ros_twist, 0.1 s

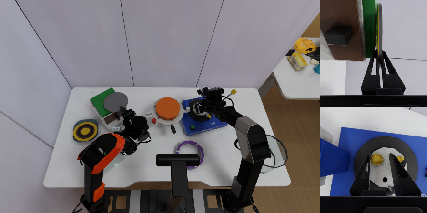R 465 -184 102, 66 28 -70, 39 -92 0, 31. L 393 221 166, 80 59 -7, 4 5 100, 5. Camera -81 49 943, 53 -2 -85, -1 -100 2

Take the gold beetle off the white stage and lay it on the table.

right_twist: {linear: {x: 0.000, y: 0.000, z: 0.000}, angular: {x: 0.00, y: 0.00, z: 0.00}}
right_gripper: {position: 0.032}
left_twist: {linear: {x: 0.003, y: -0.006, z: 0.025}, angular: {x: -0.08, y: -0.10, z: 0.01}}
left_gripper: {position: 0.000}
